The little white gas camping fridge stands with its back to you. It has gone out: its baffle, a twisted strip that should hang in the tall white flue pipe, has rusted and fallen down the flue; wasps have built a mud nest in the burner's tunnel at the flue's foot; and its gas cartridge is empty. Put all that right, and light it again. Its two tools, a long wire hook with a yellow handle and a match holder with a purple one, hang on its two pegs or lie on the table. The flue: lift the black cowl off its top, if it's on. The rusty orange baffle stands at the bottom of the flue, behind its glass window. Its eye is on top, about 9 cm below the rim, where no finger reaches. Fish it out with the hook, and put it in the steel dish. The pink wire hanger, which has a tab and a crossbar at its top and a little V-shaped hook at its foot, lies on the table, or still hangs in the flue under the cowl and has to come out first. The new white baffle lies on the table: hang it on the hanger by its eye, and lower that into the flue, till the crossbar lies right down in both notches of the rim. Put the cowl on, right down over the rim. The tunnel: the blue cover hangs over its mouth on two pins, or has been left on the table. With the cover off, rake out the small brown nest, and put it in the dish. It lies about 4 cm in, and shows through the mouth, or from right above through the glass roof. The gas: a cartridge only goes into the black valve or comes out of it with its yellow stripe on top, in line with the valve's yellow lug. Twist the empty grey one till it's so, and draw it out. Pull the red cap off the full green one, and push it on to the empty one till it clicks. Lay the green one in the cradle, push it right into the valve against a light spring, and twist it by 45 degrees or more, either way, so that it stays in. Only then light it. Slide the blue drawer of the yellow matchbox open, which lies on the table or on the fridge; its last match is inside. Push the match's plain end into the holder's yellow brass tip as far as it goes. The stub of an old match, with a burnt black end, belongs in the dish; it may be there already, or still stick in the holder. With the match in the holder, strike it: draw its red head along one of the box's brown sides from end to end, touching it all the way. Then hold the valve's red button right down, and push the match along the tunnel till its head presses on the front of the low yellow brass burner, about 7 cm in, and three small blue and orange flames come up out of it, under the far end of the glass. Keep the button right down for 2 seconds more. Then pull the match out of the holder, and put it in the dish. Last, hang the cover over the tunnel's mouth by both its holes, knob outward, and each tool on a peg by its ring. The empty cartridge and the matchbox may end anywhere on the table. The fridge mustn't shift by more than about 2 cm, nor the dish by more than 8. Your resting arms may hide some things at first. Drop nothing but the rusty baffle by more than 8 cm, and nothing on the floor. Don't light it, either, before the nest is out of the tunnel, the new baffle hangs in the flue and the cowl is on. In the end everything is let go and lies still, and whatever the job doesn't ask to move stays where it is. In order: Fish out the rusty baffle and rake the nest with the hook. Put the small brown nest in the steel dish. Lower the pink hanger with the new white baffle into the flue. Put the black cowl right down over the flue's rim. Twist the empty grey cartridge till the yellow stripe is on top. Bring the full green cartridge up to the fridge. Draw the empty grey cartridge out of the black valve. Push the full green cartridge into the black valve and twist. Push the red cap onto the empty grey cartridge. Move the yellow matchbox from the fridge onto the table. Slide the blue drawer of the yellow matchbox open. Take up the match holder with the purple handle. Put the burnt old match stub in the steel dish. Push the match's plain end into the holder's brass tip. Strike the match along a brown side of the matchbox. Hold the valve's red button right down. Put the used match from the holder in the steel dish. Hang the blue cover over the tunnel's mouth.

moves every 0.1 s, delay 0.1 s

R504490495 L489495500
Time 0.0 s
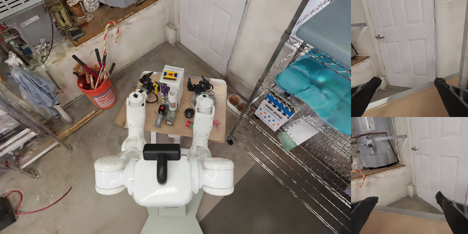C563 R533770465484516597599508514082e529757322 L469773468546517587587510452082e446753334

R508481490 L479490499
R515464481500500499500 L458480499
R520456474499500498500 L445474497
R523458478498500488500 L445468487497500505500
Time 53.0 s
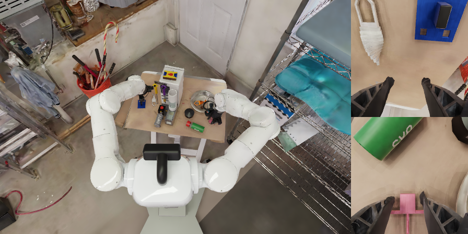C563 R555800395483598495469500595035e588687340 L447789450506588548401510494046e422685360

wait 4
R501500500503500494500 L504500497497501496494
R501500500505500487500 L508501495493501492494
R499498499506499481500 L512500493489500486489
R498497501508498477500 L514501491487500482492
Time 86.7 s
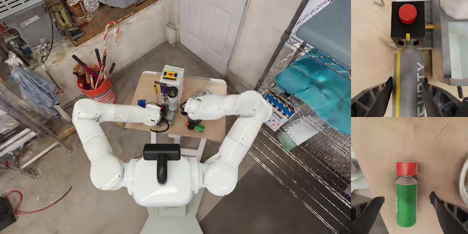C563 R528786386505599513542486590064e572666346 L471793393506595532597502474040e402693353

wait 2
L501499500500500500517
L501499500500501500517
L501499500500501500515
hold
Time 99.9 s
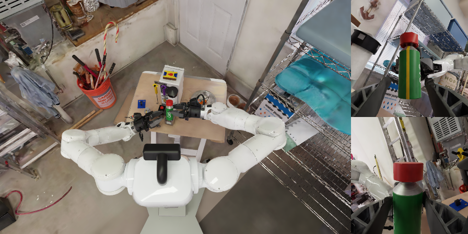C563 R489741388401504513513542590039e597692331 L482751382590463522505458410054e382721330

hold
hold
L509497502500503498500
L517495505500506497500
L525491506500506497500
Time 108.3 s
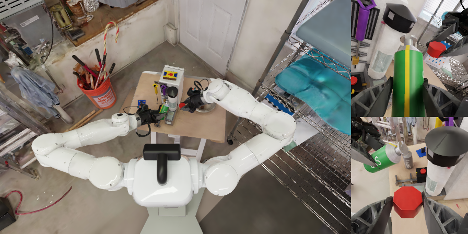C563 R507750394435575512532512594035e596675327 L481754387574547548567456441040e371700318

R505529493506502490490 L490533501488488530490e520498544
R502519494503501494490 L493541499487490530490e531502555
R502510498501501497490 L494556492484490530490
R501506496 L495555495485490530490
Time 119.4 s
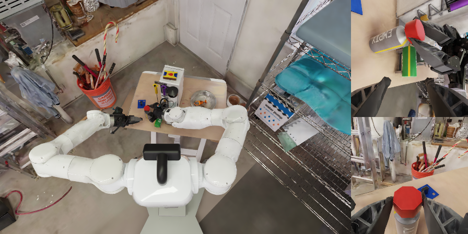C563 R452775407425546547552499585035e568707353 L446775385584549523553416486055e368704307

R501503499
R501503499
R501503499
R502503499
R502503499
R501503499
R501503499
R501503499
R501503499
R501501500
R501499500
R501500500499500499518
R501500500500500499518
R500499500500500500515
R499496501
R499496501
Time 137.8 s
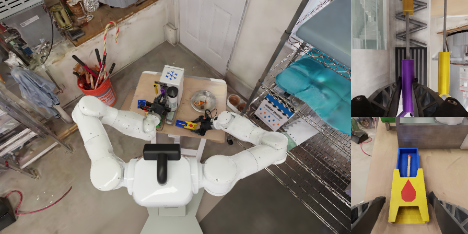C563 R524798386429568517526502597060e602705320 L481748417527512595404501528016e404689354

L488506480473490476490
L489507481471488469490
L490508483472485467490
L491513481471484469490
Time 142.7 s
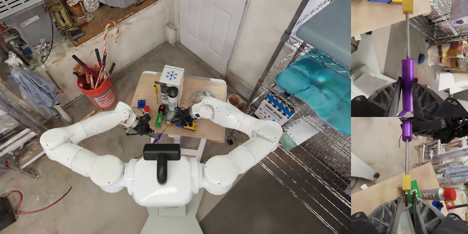C563 R491771381428569500438435545006e596701331 L474771354570565471552426458016e374704323

hold
hold
R500502499
R500502499
R501502499
R501502499
R501502499
R501502499
R500502499
R500502499
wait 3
R503501503
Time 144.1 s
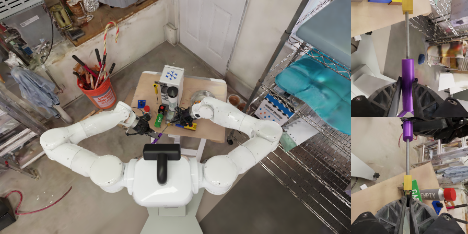C563 R491771381427569501439435545001e596701331 L474770354570565471552426458016e374704323

R505501506
R508501510
R509501513
R510500515
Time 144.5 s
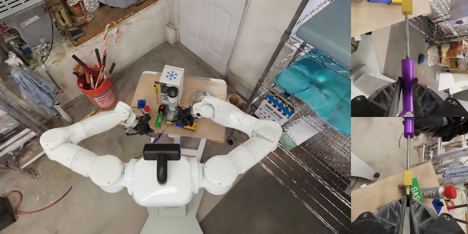C563 R492771383427569500439435544002e596701332 L474770354570565471552425459016e374704323

R510499516
R506497510
R501496505
R498496502
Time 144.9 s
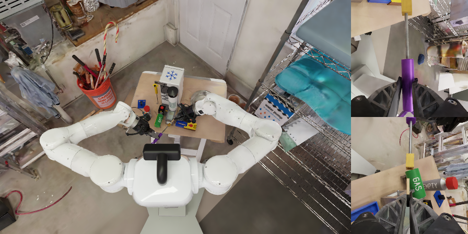C563 R496772387428569500438435545002e595701332 L474770354570565471552425459016e374704323

R498496502
R499496502
R499496502
R499496502
R499496502
R499496502
R499496502
R500497501
hold
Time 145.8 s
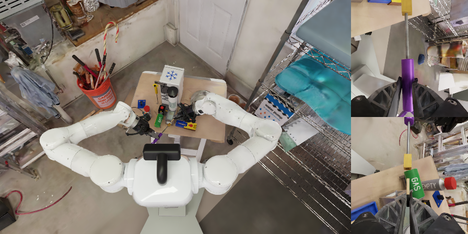C563 R495772387428569500438435545002e595701332 L474770354570565471552425458016e374704323

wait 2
R510502507500503499500
R519504514500506498500
R537509526501512496500
R550513534501516494500
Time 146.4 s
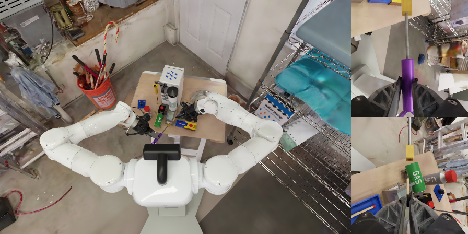C563 R500772391429570505440436548002e596701331 L474770354570565471552425459016e374704323

R558515538501518493500
R558515538501518493500
R558515537501517493500
R558515537501517493500
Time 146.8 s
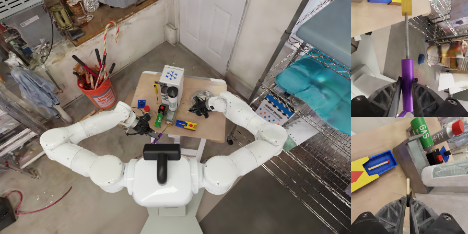C563 R522777405438576521447440560002e599700327 L474770354570565471552425459016e374704323

R558516536501518493500e502508495
R557517535501517494500e500510498
R551522529500516495500
R546523527500514494500
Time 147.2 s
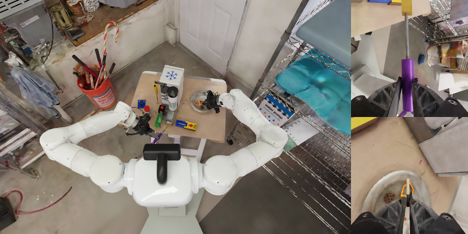C563 R545782420452580537458443571002e599702326 L474770354570565471552425459016e374704323

R527525517500508496500
R514531508500504498500
R503530501
R500525498
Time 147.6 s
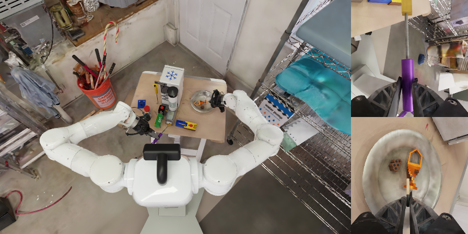C563 R555791427460581542464444574002e597705328 L474770354570565471552425459016e374704323

R498514498
R499507497
R500503498499500500514
R500503498500500500513
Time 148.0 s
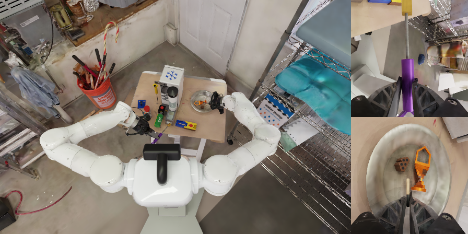C563 R555795427460582542464444575003e596707329 L474770354570565471552425459016e374704323

R500503499500500500509
R500503498
R501503498
R501503498
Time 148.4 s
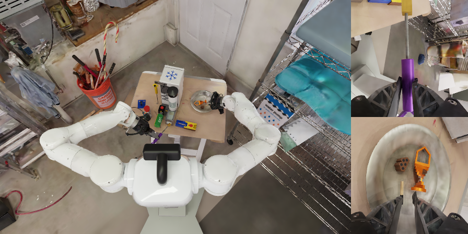C563 R555795427460581542464444575013e596707329 L474770354570565471552425459016e374704323

R501503498
R500502498
R500502498
R500502499
R501502499
R501502499
R501502499
R501502499
R501502499
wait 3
R500489500
R500478500
R496465501
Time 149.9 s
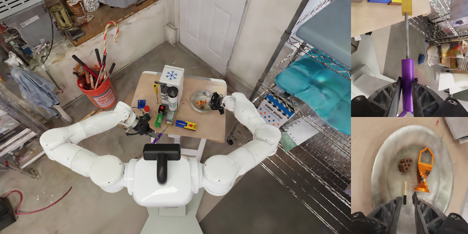C563 R555794426460582541463445575013e597706328 L474770354570565471552425459016e374704323

R493459499
R485468494514483494500
R480479489527466487500
R475489480527462482500
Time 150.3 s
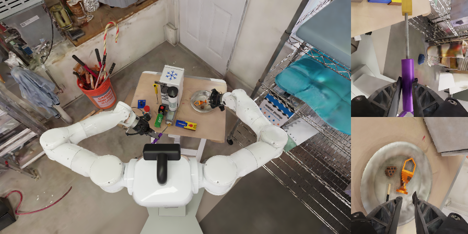C563 R551782425459579545448439560013e600702324 L474770354570565471552425459016e374704323

R473489478526463480500
R469488478523464477500
R470491477519466475500
R467492478515466474500e499500503
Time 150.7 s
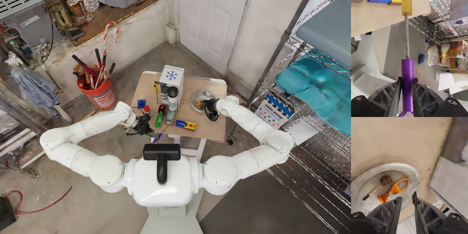C563 R541780416459577549412453501013e603700319 L474770354570565471552425459016e374704323

R466494479512467472500e495501510
R465500477506467472500
R463502476502466472500
R462500482499465473500
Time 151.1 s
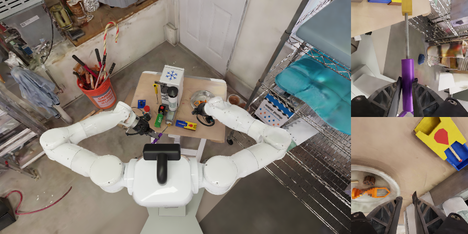C563 R531781407469585542410488459013e601699323 L474770354570565471552425459016e374704323

R460502481495464473500
R460504482492462476500
R460506482489461478500e435454554
R462507485487468483500e428453548
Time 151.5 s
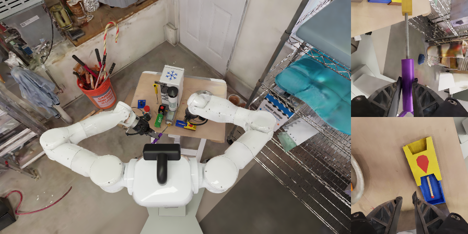C563 R518787395490598517447509415013e586694342 L474770354570565471552425459016e374704323

R460502492487474489500
R473502496492486495500
R488500501498495498500e479492507
R496498502e494494501
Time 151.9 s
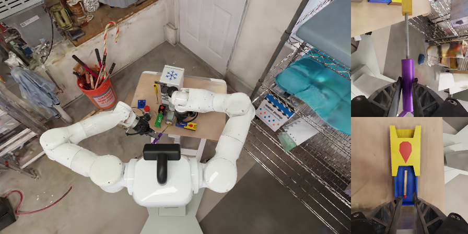C563 R507789390500600500474500403013e565683355 L474770354570565471552425459016e374704323

R498497502
R498498501
R498498500
R499498500
R499498500
R499499500
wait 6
R501508501501502500500
R502517502501504500500
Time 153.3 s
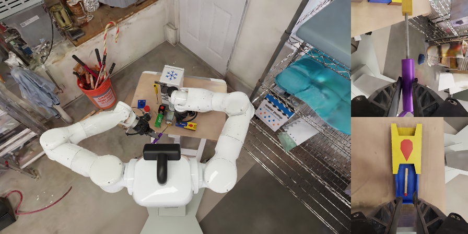C563 R507789391500600501474501403013e564682355 L474770354570565471552425459016e374704323

R503521499499503500500e492504504
R502520499499502500500e488499504
R500513503
R498510502
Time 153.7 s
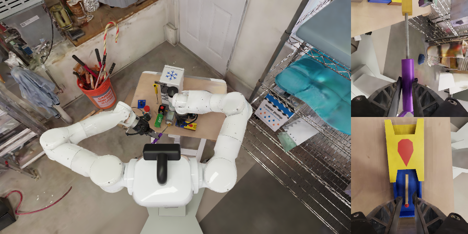C563 R508797391500600500470500405013e562684356 L474770354570565471552425459016e374704323

R500508500500500500487e492497502
R500504499499500500487e493495501
R500499503
hold
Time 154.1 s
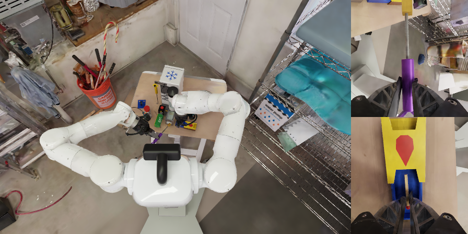C563 R508799391499600500470500405003e559683357 L474770354570565471552425459016e374704323

hold
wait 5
R500495500
R500489500
R499483500
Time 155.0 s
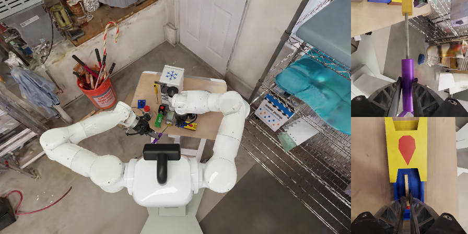C563 R508798392500600500470500405003e559682357 L474770354570565471552425458016e374704323

R499479500e493474496
R498482500e490473496
R497484503
R496491501
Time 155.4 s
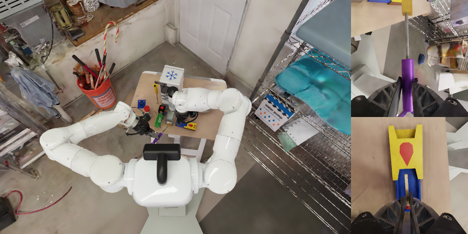C563 R508792392500600500470500405003e557675356 L474770354570565471552425458016e374704323

R499498499
hold
Re497496499
Re497496499
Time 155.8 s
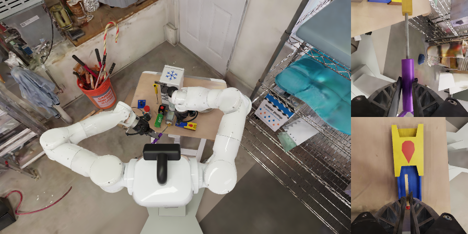C563 R508791392500600500470500405003e557674356 L474770354570565471552425458016e374704323

R498499499
R498499499
R498499499
R498500498
R498500499
R498500499
R498500499
hold
R497498499499506503499
R497495498498512506499
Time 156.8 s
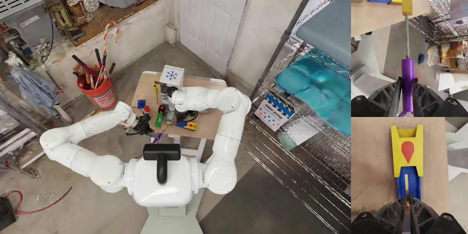C563 R508790392499600500469500405003e557673355 L474770354570565471552425458016e374704323

R497491498496525511499
R497488498494535514499e528499490
R498487498493539516499e530497487
R497484501494540516499
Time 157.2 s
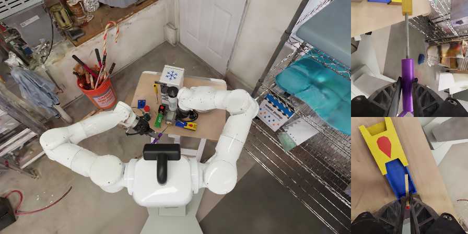C563 R505787391482598497437487424003e566674352 L474770354570565471552425458016e374704323

R497482501493541517499
R498483500493540517499
R497483500494540517499
R497483498493540517499
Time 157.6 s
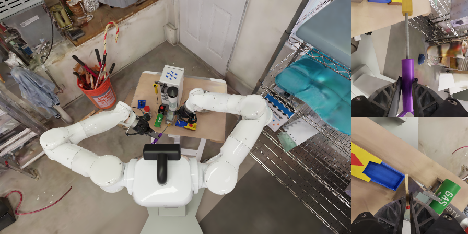C563 R502780391460591506411463472003e578674345 L474770354570565471552425458016e374704323

R498483498493540517499
R497483499493540518499e535518473
R496483497493539517499e531522474
R498488493492539517499
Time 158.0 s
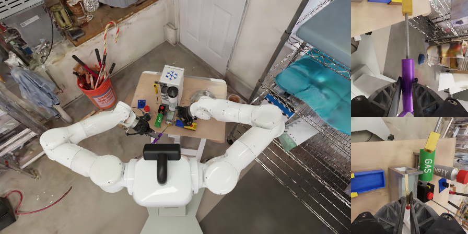C563 R500772393448581528423441526003e590678336 L474770354570565471552425458016e374704323

R496495488494524511499
R494499485496509505499
R495499492499503502499
R498499496
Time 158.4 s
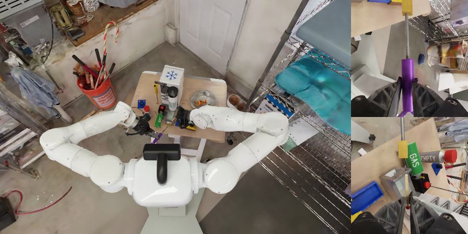C563 R498770390447576538443435550003e595683331 L474770354570565471552425458016e374704323

R500500499
hold
hold
R498501496499500499499
R496502493
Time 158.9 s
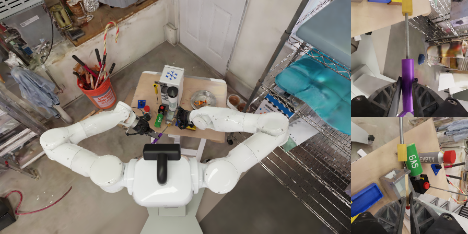C563 R498770389447576539443435550003e595683331 L474770354570565471552425458016e374704323

R494502490499500498499
R494502490
R495501493
R498501497
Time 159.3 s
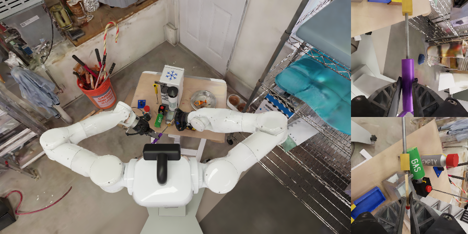C563 R497770387449577539442436551003e594683332 L474770354570565471552425458016e374704323

hold
hold
R499500499499500498499
R499500498499500497499
R497499497
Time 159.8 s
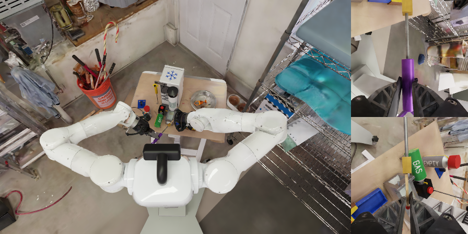C563 R496771386450578538441438552003e594682333 L474770354570565471552425458016e374704323

R496498496
R496498495
R496499494
R494499492
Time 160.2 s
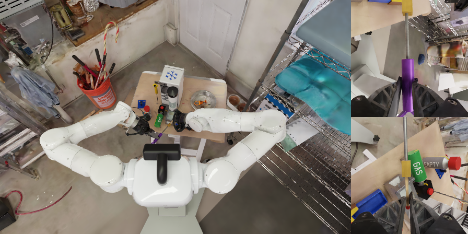C563 R495771385452579538441438552003e593682334 L474770354570565471552425459016e374704323

R493499491
R491499489
R493500491
R495500494
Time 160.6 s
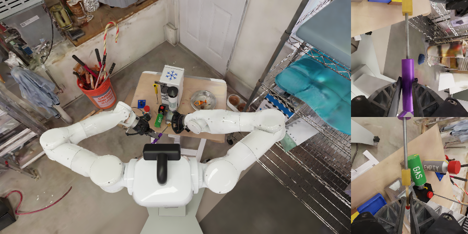C563 R494770382452579538440438552003e592682335 L474770354570565471552425458016e374704323

R497500496
R498500497
R498500497
R498500497
R498500497
R498500498
R498500498
R499500498
R499499498
R499499498
R498500498
R498500498
R498500498500500500514
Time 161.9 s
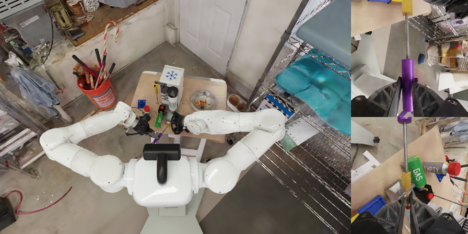C563 R493770382452579538441438552003e592682335 L474770354570565470552425459016e374704323

R499500498500500500514
R499500499499500500510
R502500503
R502500503
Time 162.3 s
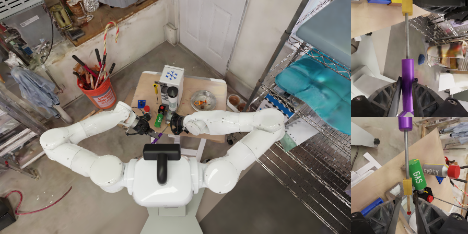C563 R492770380451579537441439552015e592682335 L474770354570565471552426458016e374704323

R502500503
R502500503
R508490499
R514481495
R527484499493510502509
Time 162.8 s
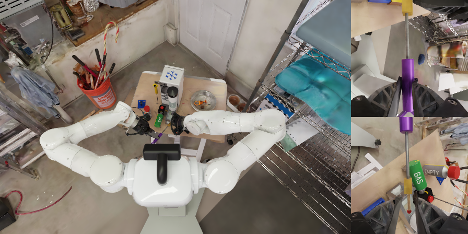C563 R493768379451579536440439552015e593682333 L474770354570565471552425458016e374704323

R538493504486520503509
R547508512477531505519 L503504500503503505490e504490510
R552519517472538506515 L505508500507506509490e508486518
R555527518469541506523 L512507505515512514490
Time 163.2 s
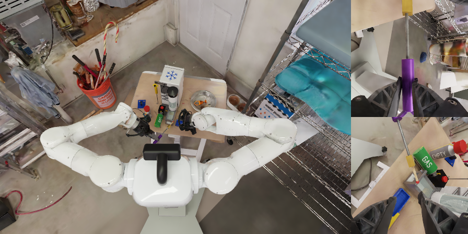C563 R507768379456585529464454581033e600683324 L474773353566569470555428457016e375702326

R554529515468540506515 L515512504519515519490
R545532515472535505518e503519499 L518514499519517520490
R537535513476530504511e499520505 L519514498518518520490
R517538503485517502507 L519515498518518521490e553468550
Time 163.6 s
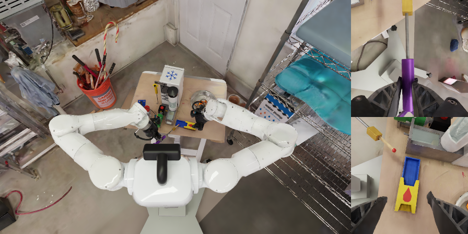C563 R525779385459590515515491598058e602688322 L478779355540589480560458432016e384696339

R501534501494505500500 L519515498519519521490e565464549
R494518500 L518510502519519520490
R499508500 L517511500516516518490
R502501501 L513509498510512512490
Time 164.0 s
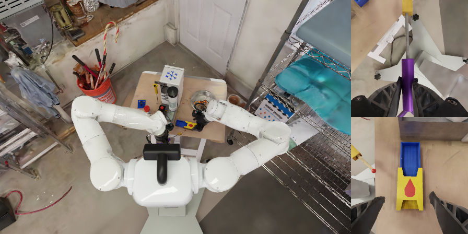C563 R526789385459591510524501597062e600692326 L483786355510599498551493414016e405686354

R502500502 L509505497507508508490
R502500502 L504502500504503504490e520491505
R503500502 L503500500e510492502
R503500502 L501499502
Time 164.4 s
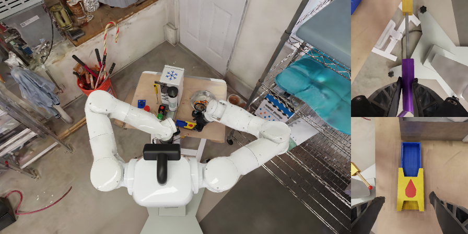C563 R526789385459591509524501597062e600692326 L485788353501600505543504410016e418684359

R503500502 L501500502
R503500502
R503500502
R502500501
hold
